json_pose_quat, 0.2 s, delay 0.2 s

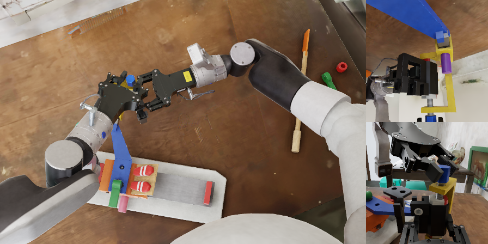R 477 -40 139, 9 100 3, 99 -9 6, 46. L 480 -32 229, 58 -64 -50, 76 65 4, 29. Camera 154 5 979, 25 -12 -96, -44 -90 0
{"right": {"position": [0.477, -0.040, 0.139], "rotation": [0.470, -0.498, -0.485, -0.544], "gripper": 0.046}, "left": {"position": [0.480, -0.032, 0.229], "rotation": [0.462, 0.370, 0.782, -0.193], "gripper": 0.029}}

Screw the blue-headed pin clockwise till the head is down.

{"right": {"gripper": 0.001}, "left": {"position": [0.481, -0.030, 0.229], "rotation": [0.463, 0.367, 0.784, -0.190], "gripper": 0.012}}
